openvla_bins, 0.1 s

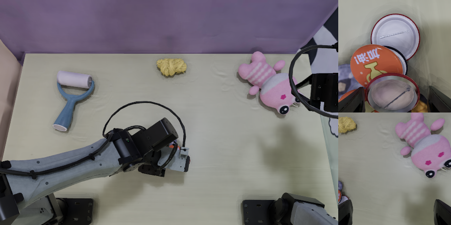R 299 -47 492, -24 -15 96, 97 -4 23, 80. L -15 132 709, 35 25 90, -16 96 -21, 62. Camera 744, -1 -30 -95

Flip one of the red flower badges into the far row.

128 128 128 128 128 128 207 128 128 128 128 128 128 163
